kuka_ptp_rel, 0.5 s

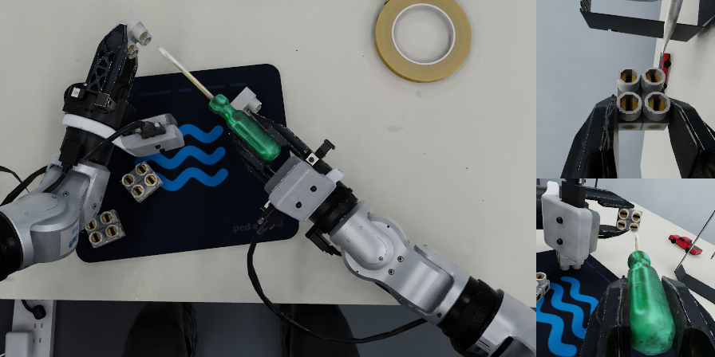R joints -22 -45 47 -20 20 -3 -10, 281 -2 100, 70 71 -7, 70 -65 29, 23. L joints -62 61 -94 -7 -7 29 54, 376 125 98, 95 -31 4, 1 -9 -100, 32. Camera 143 4 728, 14 -4 -99, -1 -100 4

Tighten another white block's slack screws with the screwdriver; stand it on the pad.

R: PTP_REL {A1 -1.87, A2 -1.70, A3 2.29, A4 -1.40, A5 -10.03, A6 4.01, A7 -1.61}
R: GRIP(0.0)
L: PTP_REL {A1 0.00, A2 -0.02, A3 0.02, A4 0.02, A5 0.01, A6 0.00, A7 0.11}
L: GRIP(0.0)
